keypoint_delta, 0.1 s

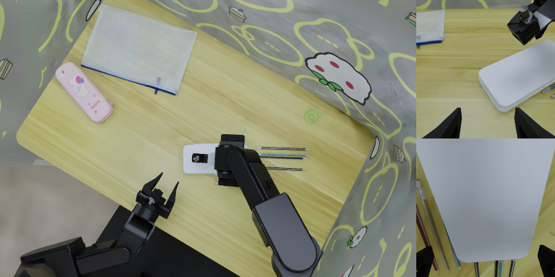R 76 1227 57, 18 98 2, 6 -3 100, 98. L -113 1186 -2, 45 42 79, 87 1 -50, 49. Camera 1278, 0 99 10, 100 0 0

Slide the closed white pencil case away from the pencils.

R501498502502501498495499507 L500500500504500498496500502
